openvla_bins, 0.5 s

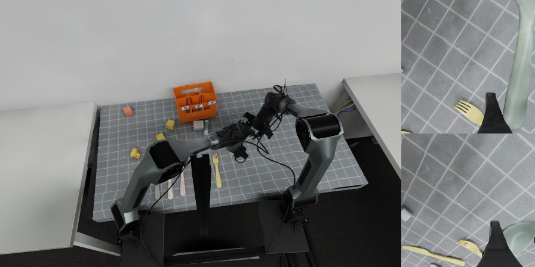R 221 1 1013, -25 54 81, 70 68 -24, 32. L 140 65 973, 14 28 95, 67 68 -30, 41. Camera 970, -2 -53 -85

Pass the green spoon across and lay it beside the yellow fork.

112 151 134 118 101 61 0 97 124 119 112 101 75 107
